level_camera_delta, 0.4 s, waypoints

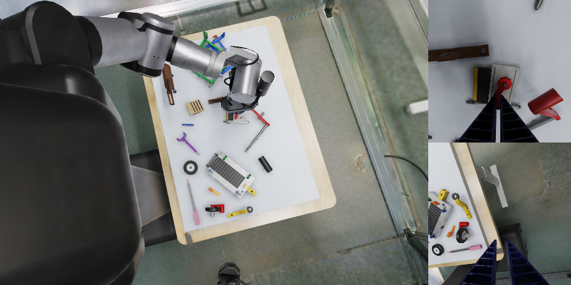R 47 843 -238, 19 96 20, -5 22 -97, 17. L 88 969 278, 0 100 -2, 99 0 14, 8. Camera 995, 0 99 17, 100 0 0

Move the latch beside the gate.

R500500500500500500499 L507500498501455501492
